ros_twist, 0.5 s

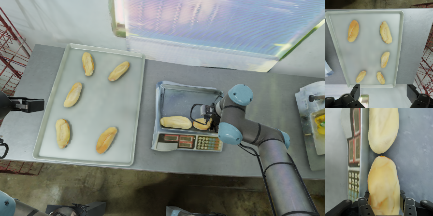R 474 -289 133, 0 0 -100, 100 2 0, 54. L 376 362 432, 49 0 -87, 1 100 1, 88. Camera 165 26 972, 40 -9 -91, 6 -99 13

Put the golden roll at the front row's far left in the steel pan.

right_twist: {linear: {x: -0.001, y: 0.000, z: 0.009}, angular: {x: 0.00, y: 0.00, z: 0.02}}
right_gripper: {position: 0.060}
left_twist: {linear: {x: 0.000, y: 0.000, z: 0.000}, angular: {x: 0.00, y: 0.00, z: 0.00}}
left_gripper: {position: 0.088}
